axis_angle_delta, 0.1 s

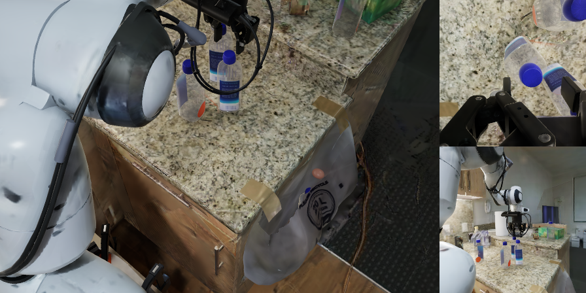R 596 186 214, 0 -1 -100, 0 100 -1, 60. Camera -9 -287 882, 45 37 -81, 64 -77 0

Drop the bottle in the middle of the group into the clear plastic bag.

position: 0.3 0.0 -1.5; rotation: 0.32 0.28 0.90 0.1; gripper: 6.0
